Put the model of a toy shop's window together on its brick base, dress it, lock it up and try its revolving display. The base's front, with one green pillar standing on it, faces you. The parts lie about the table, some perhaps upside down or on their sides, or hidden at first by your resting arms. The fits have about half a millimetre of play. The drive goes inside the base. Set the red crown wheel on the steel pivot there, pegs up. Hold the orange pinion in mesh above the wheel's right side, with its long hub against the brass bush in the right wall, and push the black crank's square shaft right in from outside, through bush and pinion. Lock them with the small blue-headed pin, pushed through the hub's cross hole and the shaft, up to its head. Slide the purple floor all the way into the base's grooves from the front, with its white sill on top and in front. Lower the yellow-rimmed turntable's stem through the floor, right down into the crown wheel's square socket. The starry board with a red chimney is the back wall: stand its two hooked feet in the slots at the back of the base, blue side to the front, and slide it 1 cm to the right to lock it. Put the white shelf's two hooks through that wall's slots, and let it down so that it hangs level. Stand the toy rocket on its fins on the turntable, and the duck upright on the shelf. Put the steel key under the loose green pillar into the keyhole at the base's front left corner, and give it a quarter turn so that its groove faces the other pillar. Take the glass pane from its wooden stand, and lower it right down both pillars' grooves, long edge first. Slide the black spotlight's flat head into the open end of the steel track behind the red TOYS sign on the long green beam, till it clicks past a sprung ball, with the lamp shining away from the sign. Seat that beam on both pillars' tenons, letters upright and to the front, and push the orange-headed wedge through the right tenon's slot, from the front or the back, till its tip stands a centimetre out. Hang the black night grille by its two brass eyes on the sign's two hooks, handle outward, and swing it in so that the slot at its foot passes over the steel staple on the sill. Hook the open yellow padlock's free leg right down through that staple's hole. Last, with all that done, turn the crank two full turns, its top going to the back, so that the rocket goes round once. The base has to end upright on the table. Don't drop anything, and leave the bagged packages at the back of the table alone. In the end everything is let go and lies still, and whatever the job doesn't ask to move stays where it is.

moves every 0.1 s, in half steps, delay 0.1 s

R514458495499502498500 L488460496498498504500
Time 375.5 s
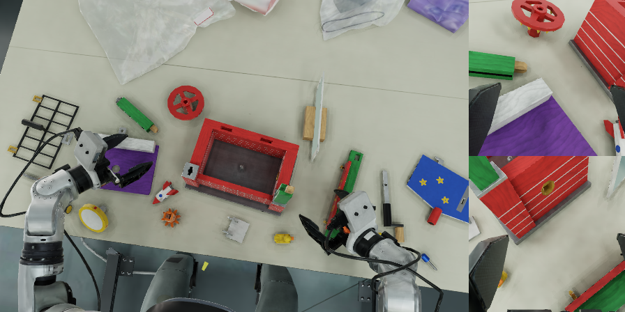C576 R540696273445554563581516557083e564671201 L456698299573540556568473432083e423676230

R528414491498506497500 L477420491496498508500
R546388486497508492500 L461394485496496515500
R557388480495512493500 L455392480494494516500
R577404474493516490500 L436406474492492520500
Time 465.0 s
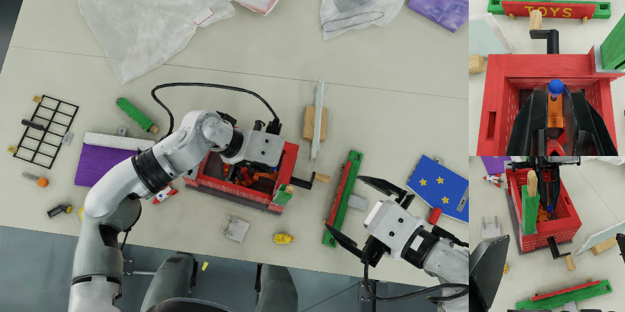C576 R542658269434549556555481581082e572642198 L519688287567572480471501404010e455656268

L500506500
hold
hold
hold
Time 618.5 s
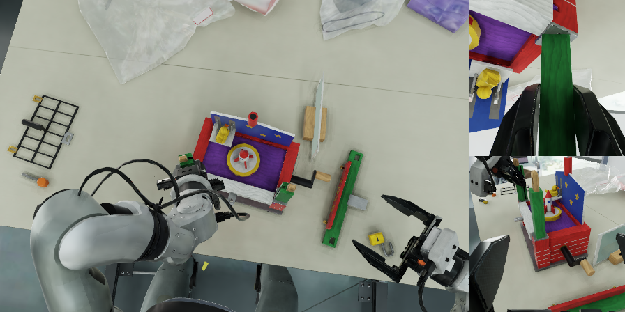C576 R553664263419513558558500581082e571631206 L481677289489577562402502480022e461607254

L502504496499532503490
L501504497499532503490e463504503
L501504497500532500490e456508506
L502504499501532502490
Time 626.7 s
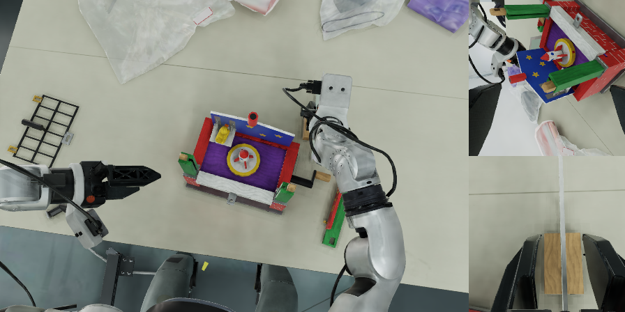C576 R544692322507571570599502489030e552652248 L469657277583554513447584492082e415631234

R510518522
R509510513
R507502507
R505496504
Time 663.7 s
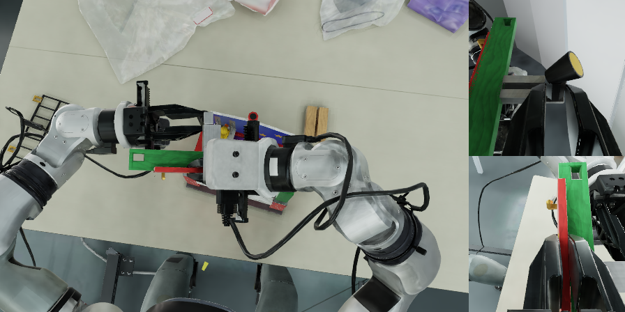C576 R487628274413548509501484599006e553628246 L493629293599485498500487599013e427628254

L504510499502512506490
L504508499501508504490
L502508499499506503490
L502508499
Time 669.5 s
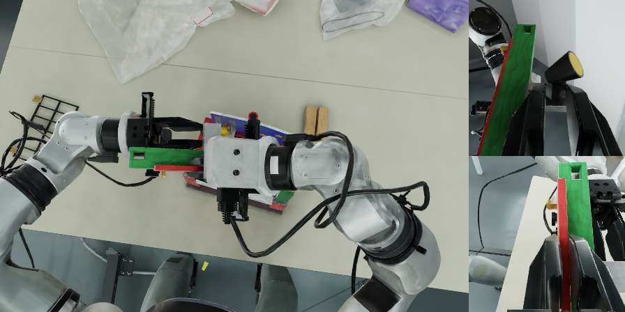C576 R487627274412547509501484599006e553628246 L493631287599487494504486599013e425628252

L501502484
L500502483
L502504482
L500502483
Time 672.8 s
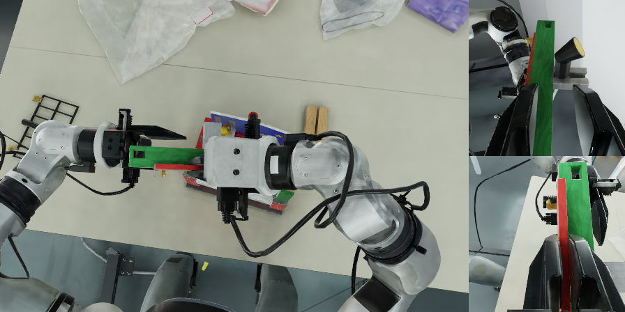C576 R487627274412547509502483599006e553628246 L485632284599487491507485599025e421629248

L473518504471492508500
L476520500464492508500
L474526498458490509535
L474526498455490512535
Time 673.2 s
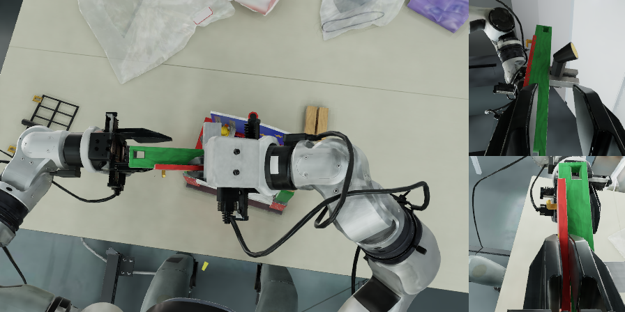C576 R487627274412547509501484599006e553628246 L479635284600491497503503600038e418629243

L474528498455490512522
L474530498454490514500
L473532496454490514500
L473534496454490514500
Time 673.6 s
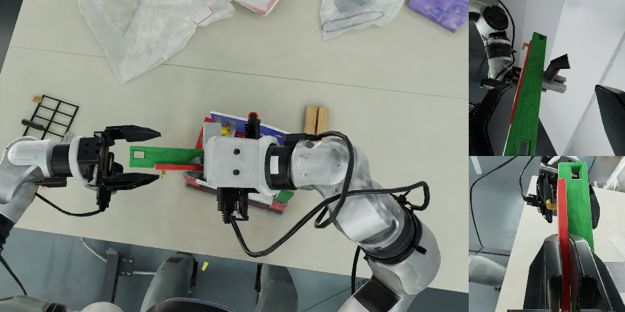C576 R487627274412547509502484599006e553628246 L475639283600498504496527596059e416630238

L475534495454490514500
L475530495456490513500
L473530496456490513500
L472530498456490513500
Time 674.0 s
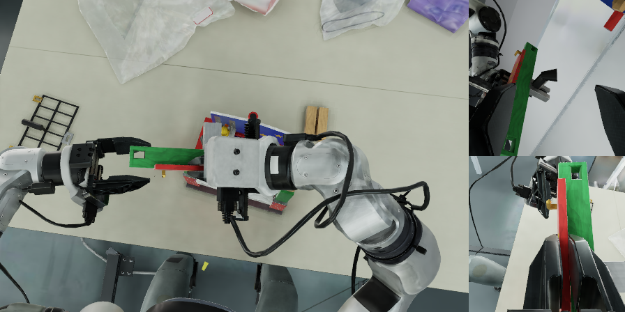C576 R487627274412547509502484599006e553628246 L471644282600506507490548587059e415631234

R509528506494510492495 L472530498457490515500
R517558515487522485495 L472528498459490514500
R515554511487520485495 L480522499471492510500
R515558511486520483495 L479522497470492509500
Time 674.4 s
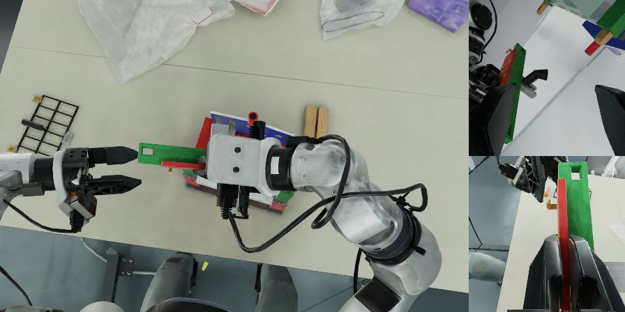C576 R489633276416552513508488599006e554629246 L467648281598516509483566573059e415631233

R518558512486520483495 L477522499470492509500
R517552510487518485495 L480518499474492508500
R513544508488516486495 L482516498477494509500
R510540508489514488495 L484516499478494507500
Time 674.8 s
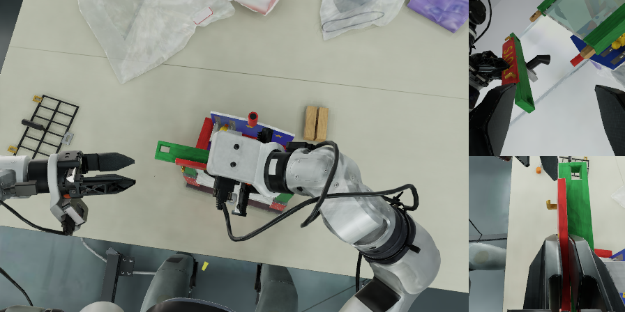C576 R492642278424562519520494598006e554631246 L464651280597522509477576561059e415631233

R510540508489512488495 L484516499478494507500
R509534506493510490495 L487514499482494505500
R508528504494508492495 L489512498485496506500
R503518501497504495495e504492495 L493508500491498504500
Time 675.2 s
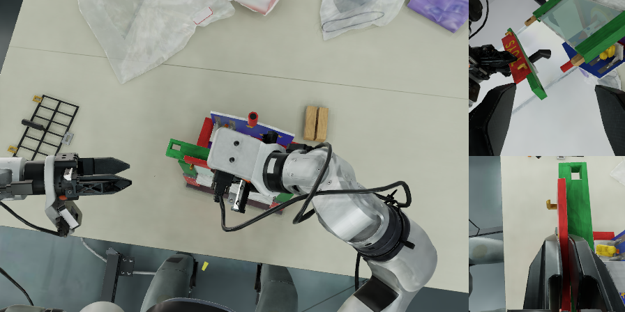C576 R494648279429567521526498596006e554632247 L462653280596526509473581552059e415631234

R500512500e506488491 L491510501488496503500
R497512499499500498495 L490512500486496505500
R494516499 L487514499482494505500
R496514501 L486516497480496506500
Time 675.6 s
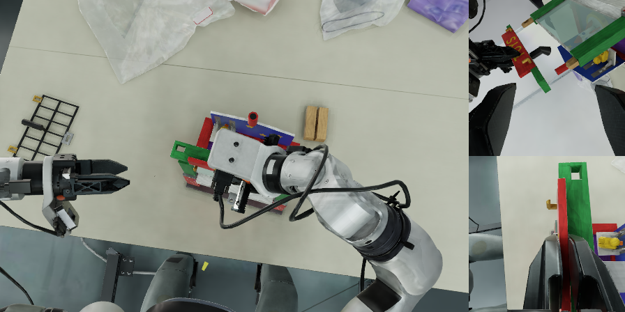C576 R495651279431569521528499596006e555632246 L461655280595529508471584546059e415630234

R497514499 L486514497480496506500
R496508501 L490512500486496505500
R496502501 L493510500492496503500
R496498501 L496508501
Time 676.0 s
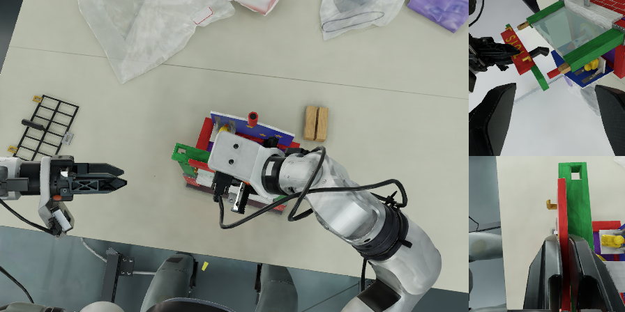C576 R495653279431569520528499596006e555633246 L460656279595531507469586540059e415630235

R497498499 L496508501
R497498499 L496508501
R497498499 L496506501
R497498499 L496506501
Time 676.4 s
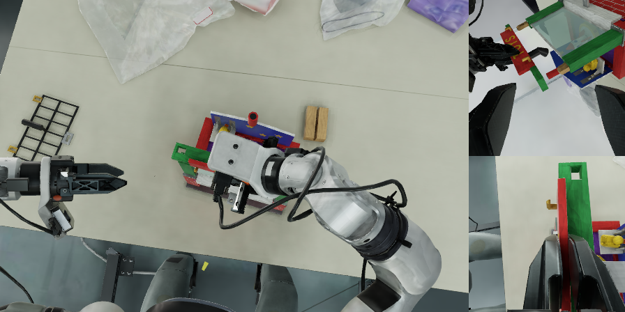C576 R495653279431569521527499596006e555633246 L460656279595532507468586540059e415630235

L497504502
L498504501
hold
hold
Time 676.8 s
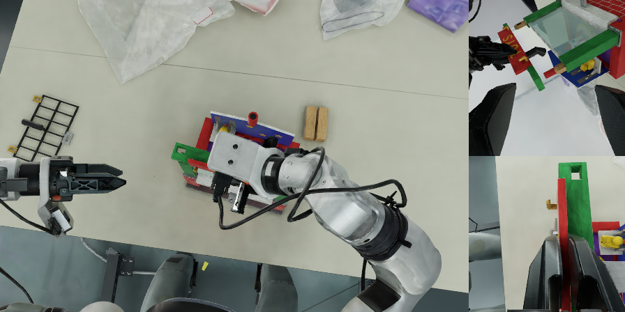C576 R495653279431569521527499596006e555633246 L459657279594532508468586538059e415630235

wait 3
R498502501497502499495
R497504499
R499510498
R500512500
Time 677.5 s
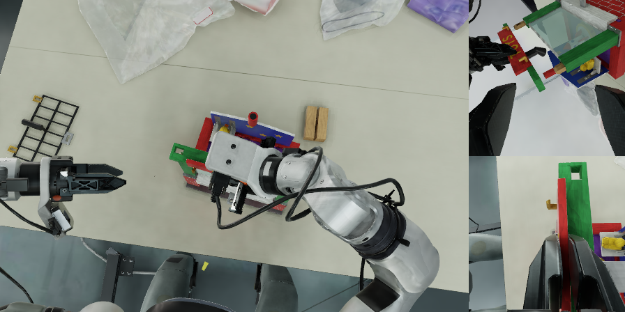C576 R494654279431569521528499596006e555634246 L459657279594532508467586539059e415630235

R500512500
R500510500
R500510500e505494494
R500512500e507494493
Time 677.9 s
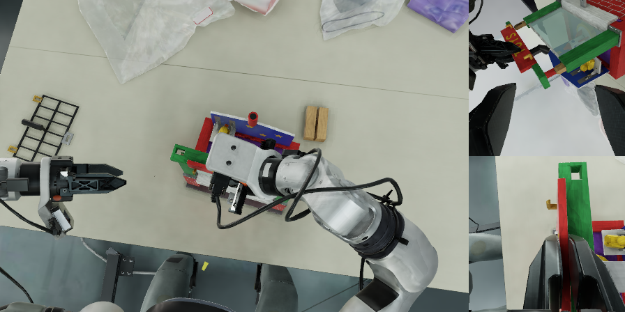C576 R494655279431569520528500596006e555634246 L459657279594532507468586539059e415630235

R502514499
R502516499
R503516501
R500518500
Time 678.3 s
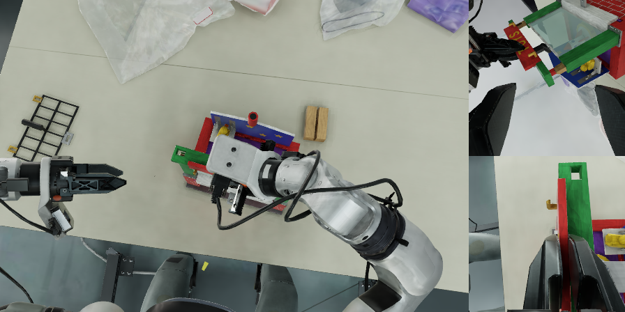C576 R494657279431569521528499596006e556634245 L459657279594532507468586539059e415630235

R500520500
R500516500
R500516500
R500516500
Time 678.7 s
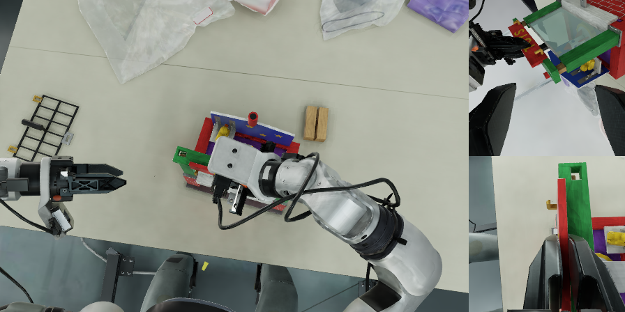C576 R494660279431569521529500596006e557636245 L459657279594532507468586539059e415630235

R500516500
R500516500
R500518500
R500516500
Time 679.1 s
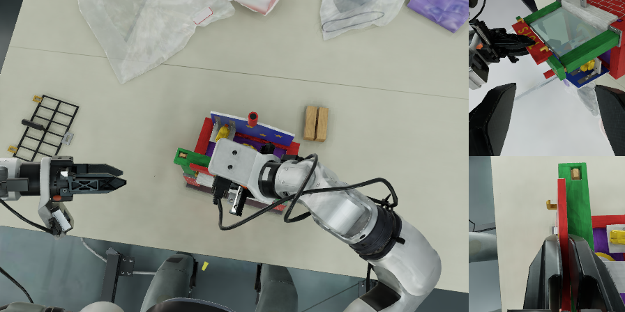C576 R494662279431569521529500596006e557637245 L459657279594532507468586539059e415630235

R500510500
R500506500
R500500500
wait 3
R500500500500500500514
R500500500500500500514
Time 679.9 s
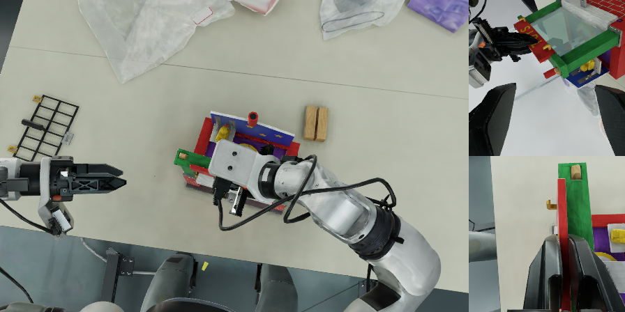C576 R494663279431569521529500596007e557638245 L459657279594532507468586539059e415630235

R500500500500500500511
hold
hold
hold
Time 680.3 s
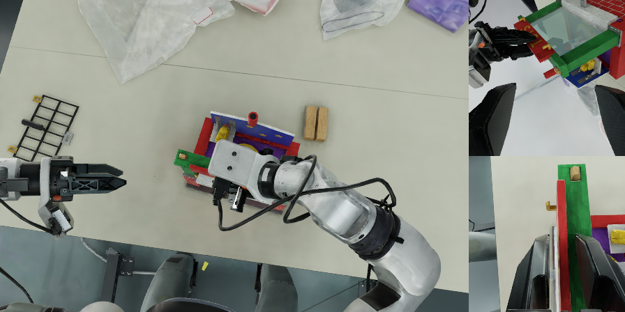C576 R494663279431569521528500596018e558638245 L459657279594532507468586539059e415630235

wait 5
R512488497 L483512504493488507476
R523476491 L467524505486476515476
R529464490 L454530510481468518485
R528458488 L452528511481466518500
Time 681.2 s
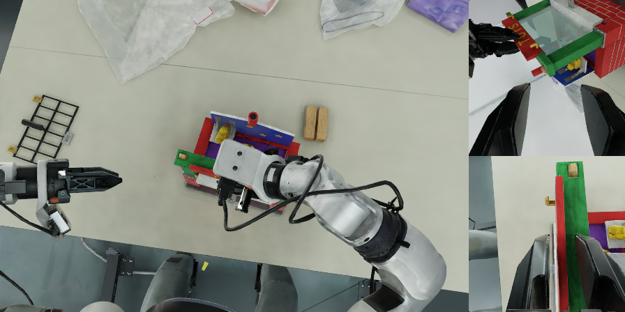C576 R497660279431569521529500596018e559636243 L455661280591539515458586529036e415631233

R519464492507494500500 L452530511482466520500
R512474497512492499500 L452530511481466518500
R504482502522488497500 L452530511481466518500
R501484502527484496500 L452530511481466518500
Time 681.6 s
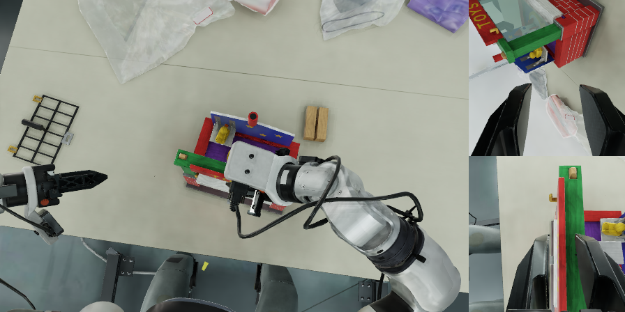C576 R500655277430568521524495597018e561633240 L446667282581553527443582509035e414632231

R499484503534480493500 L450530508479466519500
R499484503536476492500 L451530509479466519500
R498486501538474491500 L451530509481466518500
R499486503539474493500 L451528509481464518500
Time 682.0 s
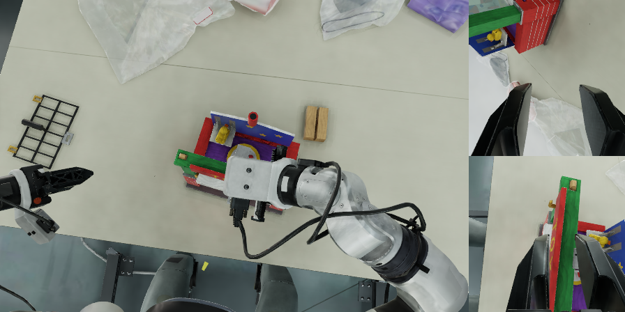C576 R499652277429566525510475596018e563633238 L437673283567566534433573487035e414632230

R499486503540476492500 L451528509481464518500
R498486504540476492500 L452528511482466517500
R497484502540474492511 L450526512484466519500
R498486501540474492511 L450528512484464519500
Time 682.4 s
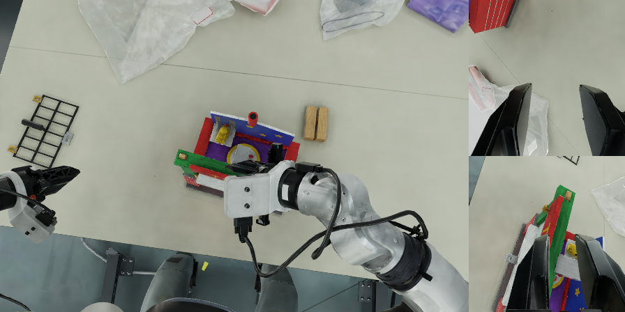C576 R499650277428563529496455589021e564633236 L429678283553577537430563468035e414632230

R499484503540474492507 L451530509482464517500
R498484501540474492500 L450530512482464517500
R498482501540474492500 L449532511481464518500
R499480503540476492500 L446530510482464520500
